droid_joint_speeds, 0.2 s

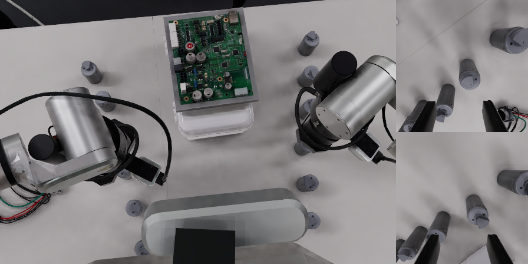R joints -23 -47 27 -105 -40 84 80, 274 -257 105, 0 1 -100, -72 69 0, 54. L joints -51 46 -66 -105 -135 -76 -39, 257 144 103, 0 0 -100, -85 52 0, 54. Camera 134 -9 944, 18 -2 -98, -10 -99 0

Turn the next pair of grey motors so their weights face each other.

[-0.13, -0.02, -0.05, 0.08, -0.11, 0.07, -0.06, 0.38, -0.32, 0.16, -0.24, 0.02, 0.28, 0.17, -0.08, 0.38]
